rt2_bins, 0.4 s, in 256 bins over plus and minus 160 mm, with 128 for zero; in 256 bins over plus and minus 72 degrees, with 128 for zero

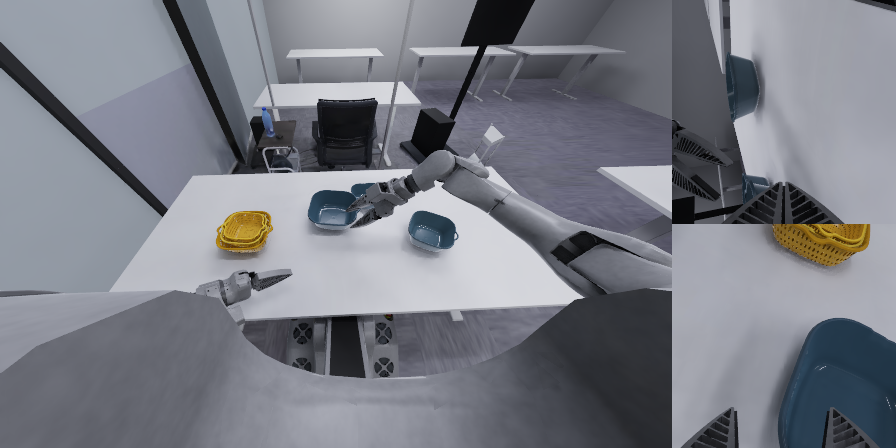R 356 -32 136, 12 66 -74, 91 22 35, 59. L 152 185 101, 48 -82 -31, -9 30 -95, 0. Base. Head 0 51. Camera -113 25 672, 64 0 -77, 0 -100 -1

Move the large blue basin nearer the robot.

0 132 134 107 128 131 126 127 128 128 128 128 128 128 255 128 128 128 128 128
